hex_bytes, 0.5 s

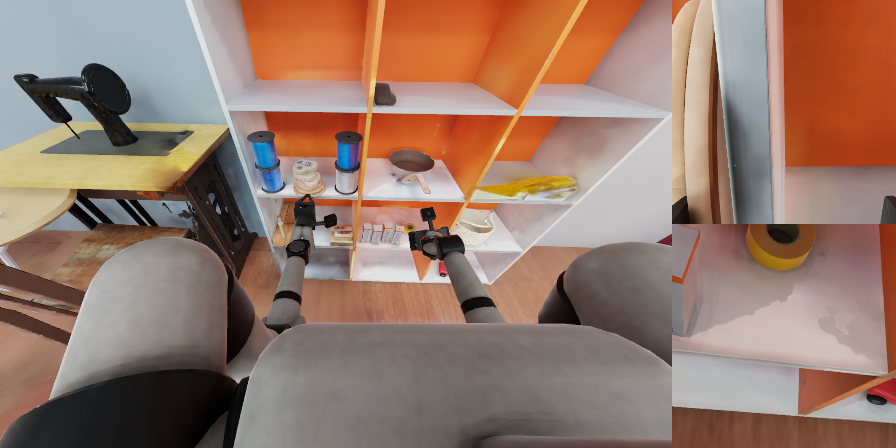R 339 607 524, 14 67 73, 97 -22 1, 89. L -100 509 603, 3 -1 100, -1 100 1, 59. Base. Camera 489, 0 72 70, 100 -1 0

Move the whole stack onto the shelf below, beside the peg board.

7FB7FF7FE8008008000378106F880D7EF8007F1C1C800800800
